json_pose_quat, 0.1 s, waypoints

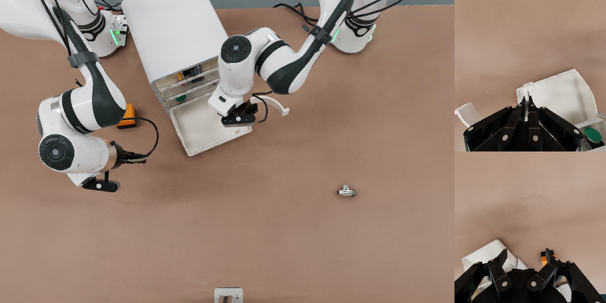R 570 -300 174, -28 3 -96, -11 -99 0, 90. L 433 45 152, 1 1 -100, 5 -100 -1, 9. Camera 865 30 1038, -34 -2 -94, 0 100 -2
{"right": {"position": [0.570, -0.300, 0.174], "rotation": [0.010, -0.988, 0.054, 0.144], "gripper": 0.090}, "left": {"position": [0.433, 0.045, 0.152], "rotation": [0.007, -1.000, -0.024, -0.007], "gripper": 0.009}}

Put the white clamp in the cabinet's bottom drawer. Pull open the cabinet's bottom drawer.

{"right": {"position": [0.577, -0.335, 0.191], "rotation": [0.005, -0.989, 0.048, 0.140]}, "left": {"position": [0.441, -0.025, 0.140], "rotation": [0.001, -1.000, -0.020, 0.000], "gripper": 0.001}}
